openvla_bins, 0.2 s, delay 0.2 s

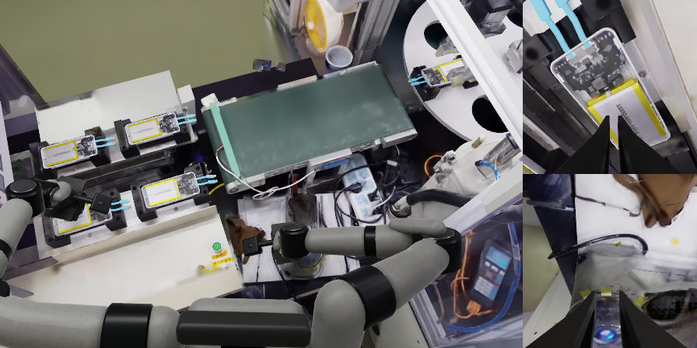R 61 206 1200, -2 39 92, -13 -91 39, 20. L -461 90 1126, -2 39 92, -19 90 -39, 7. Camera 1336, 2 -40 -92

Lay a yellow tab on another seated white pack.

128 130 132 128 128 128 57 128 130 132 128 128 128 25
